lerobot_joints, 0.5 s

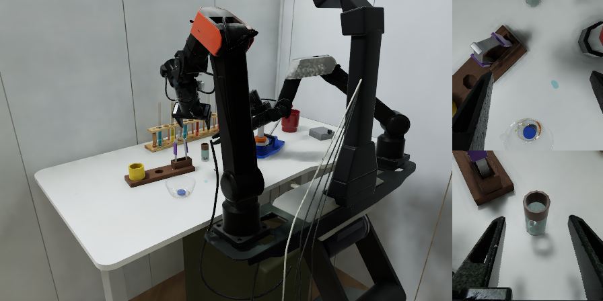R joints 45 140 -71 -47 9 -9, 398 107 80, 50 75 -43, 83 -56 0, 51. L joints -6 97 -58 18 -22 37, 335 229 170, 39 -41 -82, -74 -67 -2, 77. Camera -496 756 501, 73 -57 -39, -61 -79 0
{"right_j1.pos": 44.6, "right_j2.pos": 140.4, "right_j3.pos": -70.6, "right_j4.pos": -46.6, "right_j5.pos": 9.1, "right_j6.pos": -9.1, "right_grip.pos": 54, "left_j1.pos": -5.9, "left_j2.pos": 96.7, "left_j3.pos": -57.6, "left_j4.pos": 18.0, "left_j5.pos": -21.8, "left_j6.pos": 36.6, "left_grip.pos": 81}

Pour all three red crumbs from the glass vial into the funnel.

{"right_j1.pos": 44.8, "right_j2.pos": 143.9, "right_j3.pos": -74.1, "right_j4.pos": -47.0, "right_j5.pos": 8.9, "right_j6.pos": -8.7, "right_grip.pos": 55, "left_j1.pos": -5.7, "left_j2.pos": 96.9, "left_j3.pos": -58.0, "left_j4.pos": 18.3, "left_j5.pos": -21.9, "left_j6.pos": 36.8, "left_grip.pos": 82}
